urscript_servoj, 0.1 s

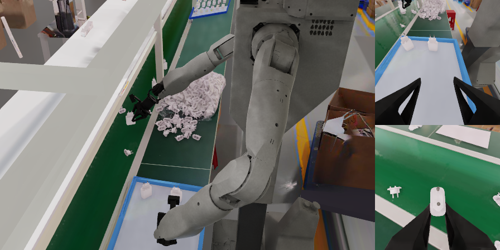R joints -25 -47 55 63 -51 -8 11, 650 -365 91, 67 31 -67, 42 -91 0, 26. L joints 21 70 -76 -82 30 -35 42, 320 336 113, 1 -84 -54, -100 0 -2, 69. Torso joints -115. Base. Head 0 60. Camera 130 1456 1328, 10 -82 -56, -99 -12 0
servoj([-0.4409, -0.8225, 0.9623, 1.1025, -0.8931, -0.1433, 0.1903]) # right
rq_move(181) # right
servoj([0.3682, 1.2240, -1.3299, -1.4379, 0.5253, -0.6049, 0.7263]) # left
rq_move(60) # left
set_torso([-0.115])
set_base([0.000, 0.000, 0.0000])
set_head([0.0000, 1.0480])

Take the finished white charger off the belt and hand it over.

servoj([-0.4115, -0.8512, 0.9213, 1.1869, -0.8463, -0.1793, 0.1957]) # right
rq_move(226) # right
servoj([0.3756, 1.2177, -1.3315, -1.4413, 0.5216, -0.5808, 0.7495]) # left
rq_move(57) # left
set_base([0.000, 0.000, 0.0001])
